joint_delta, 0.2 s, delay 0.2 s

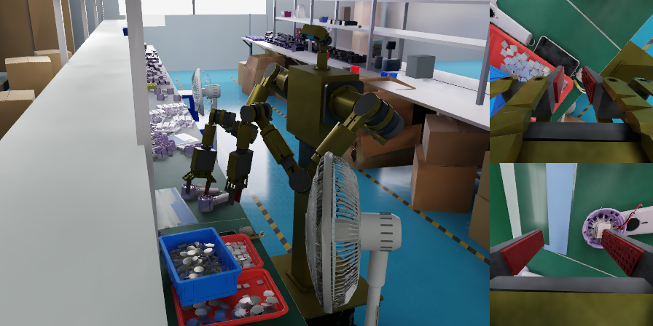R joints -55 104 -147 82 12 -103 -38, 518 -103 87, 25 5 -97, -96 -15 -25, 81. L joints -127 -96 142 -107 -30 122 -8, 437 162 160, 11 -12 -99, -87 -50 -3, 27. Camera 949 1676 891, -32 -88 -34, -94 34 0

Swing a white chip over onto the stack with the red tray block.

R508500500479509506498502 L500500500500500500500501
